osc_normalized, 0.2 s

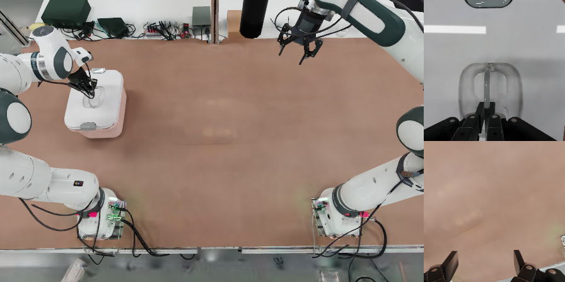R 440 -261 454, -24 21 -95, -46 -88 -8, 73. L 473 587 196, 0 0 -100, 4 -100 0, 7. Camera -201 23 1144, 41 0 -91, 0 -100 0

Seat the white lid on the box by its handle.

[0.000, 0.000, 0.000, 0.000, 0.000, 0.000, -0.70, -0.026, 0.013, -0.037, 0.000, 0.000, 0.000, 1.00]
